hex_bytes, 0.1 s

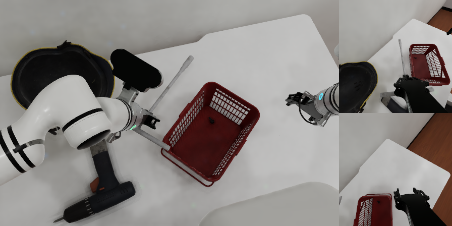R 330 649 270, 7 95 29, 80 12 -58, 61. L -54 635 252, 18 91 36, 85 5 -53, 9. Camera 821, 0 93 37, 100 0 0

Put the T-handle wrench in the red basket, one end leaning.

8008008008008008000037BE88B79276E7B5951FFF
